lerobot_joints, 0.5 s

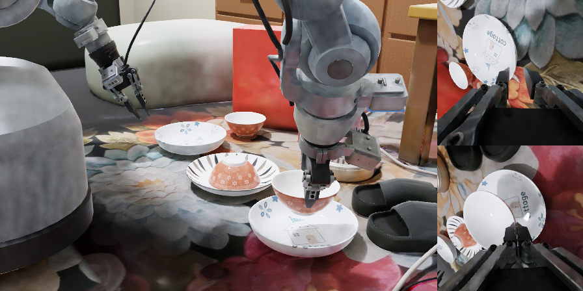R joints -23 16 -63 83 130 -24 2, 328 -385 94, 21 36 -91, -45 -79 -42, 2. L joints 89 -41 2 -112 59 16 31, 246 190 89, 43 -22 -88, -80 36 -48, 23. Camera -91 -918 444, 41 84 -36, 90 -44 0
{"right_j1.pos": -23.2, "right_j2.pos": 16.2, "right_j3.pos": -63.5, "right_j4.pos": 83.2, "right_j5.pos": 129.9, "right_j6.pos": -24.2, "right_j7.pos": 2.1, "right_grip.pos": 2, "left_j1.pos": 89.3, "left_j2.pos": -40.7, "left_j3.pos": 2.1, "left_j4.pos": -111.7, "left_j5.pos": 58.6, "left_j6.pos": 16.0, "left_j7.pos": 31.3, "left_grip.pos": 22}

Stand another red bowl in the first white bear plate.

{"right_j1.pos": -25.4, "right_j2.pos": 21.2, "right_j3.pos": -64.4, "right_j4.pos": 76.6, "right_j5.pos": 128.7, "right_j6.pos": -22.8, "right_j7.pos": -1.4, "right_grip.pos": 0, "left_j1.pos": 81.4, "left_j2.pos": -42.5, "left_j3.pos": 1.9, "left_j4.pos": -109.4, "left_j5.pos": 57.0, "left_j6.pos": 13.3, "left_j7.pos": 38.1, "left_grip.pos": 23}
